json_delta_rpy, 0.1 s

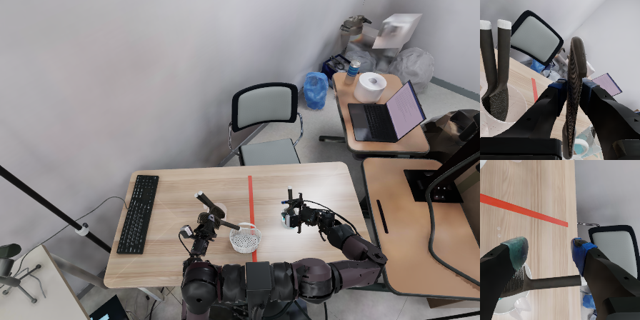R 332 -134 212, 53 71 -47, 68 -2 73, 41. L 300 165 227, 95 -30 9, -27 -64 72, 9. Camera -154 30 1267, 57 1 -82, -3 -100 -3

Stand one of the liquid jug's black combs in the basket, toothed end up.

{"right": {"position": {"x": 5.8, "y": -9.7, "z": -6.2}, "rotation": {"roll": 4.6, "pitch": 5.1, "yaw": -7.5}, "grip": 0.45}, "left": {"position": {"x": -0.5, "y": -0.1, "z": -0.2}, "grip": 0.00}}
